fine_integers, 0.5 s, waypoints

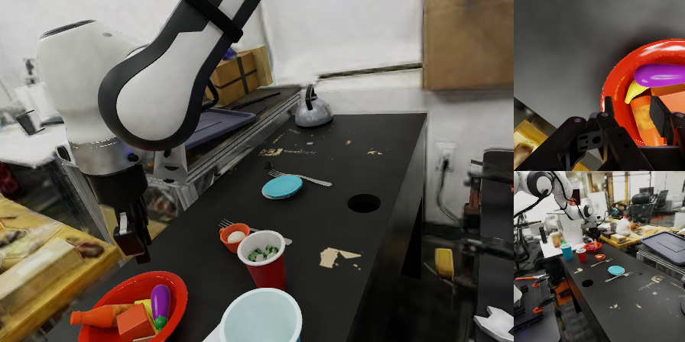R 674 316 124, 13 4 -99, -67 74 -6, 40. Camera 231 542 445, 53 -71 -46, -84 -49 -22
67355,31597,12397,-10947,28026,-145,4029

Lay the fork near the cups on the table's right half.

57535,13830,10543,-415,31353,-104,4021
